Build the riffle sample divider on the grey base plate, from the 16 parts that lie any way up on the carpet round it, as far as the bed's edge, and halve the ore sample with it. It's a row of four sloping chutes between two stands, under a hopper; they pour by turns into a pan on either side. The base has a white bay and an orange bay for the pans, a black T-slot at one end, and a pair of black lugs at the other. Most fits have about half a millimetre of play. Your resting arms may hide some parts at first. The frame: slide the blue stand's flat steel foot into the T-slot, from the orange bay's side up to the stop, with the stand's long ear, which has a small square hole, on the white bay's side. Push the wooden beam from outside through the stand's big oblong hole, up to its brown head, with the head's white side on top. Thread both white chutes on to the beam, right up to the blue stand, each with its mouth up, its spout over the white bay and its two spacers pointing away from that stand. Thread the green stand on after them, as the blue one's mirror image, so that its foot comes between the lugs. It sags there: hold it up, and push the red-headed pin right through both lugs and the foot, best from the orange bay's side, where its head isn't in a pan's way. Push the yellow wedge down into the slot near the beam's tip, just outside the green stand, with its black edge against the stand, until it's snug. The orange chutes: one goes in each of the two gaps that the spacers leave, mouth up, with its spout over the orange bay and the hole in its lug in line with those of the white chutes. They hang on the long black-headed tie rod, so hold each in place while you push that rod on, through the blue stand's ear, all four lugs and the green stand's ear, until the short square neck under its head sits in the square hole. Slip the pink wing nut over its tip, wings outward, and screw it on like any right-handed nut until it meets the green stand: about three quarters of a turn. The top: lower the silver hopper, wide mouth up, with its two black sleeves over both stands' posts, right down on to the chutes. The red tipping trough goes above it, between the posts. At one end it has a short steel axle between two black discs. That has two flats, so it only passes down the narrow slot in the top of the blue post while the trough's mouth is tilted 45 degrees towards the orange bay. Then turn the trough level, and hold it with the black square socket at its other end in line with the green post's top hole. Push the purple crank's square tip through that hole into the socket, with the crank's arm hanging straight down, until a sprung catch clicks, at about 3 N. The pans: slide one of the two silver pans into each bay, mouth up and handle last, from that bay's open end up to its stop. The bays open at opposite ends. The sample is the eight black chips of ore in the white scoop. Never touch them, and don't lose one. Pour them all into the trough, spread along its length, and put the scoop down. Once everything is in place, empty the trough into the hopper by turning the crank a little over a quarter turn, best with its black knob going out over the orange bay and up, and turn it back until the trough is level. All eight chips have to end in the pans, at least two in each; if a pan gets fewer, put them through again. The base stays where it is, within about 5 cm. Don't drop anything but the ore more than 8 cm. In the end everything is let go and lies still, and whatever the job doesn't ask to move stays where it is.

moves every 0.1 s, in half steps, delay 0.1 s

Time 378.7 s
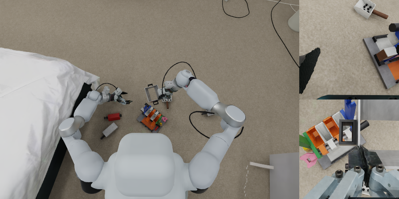C570 R515808357453587483467500594003e603721300 L462839378582554521544465417101e392745290

R512506425499470499498
R512506425499466499498
R507504452497478500498
R507502466500478500498
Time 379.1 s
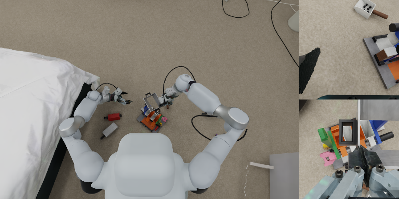C570 R517809344457586474449501586003e605720298 L462839378582554521544465417101e392745290

R508502462500468500498e494478514
R504502472499478499498e494476517
R506502478499478499498
R508502473499470499498
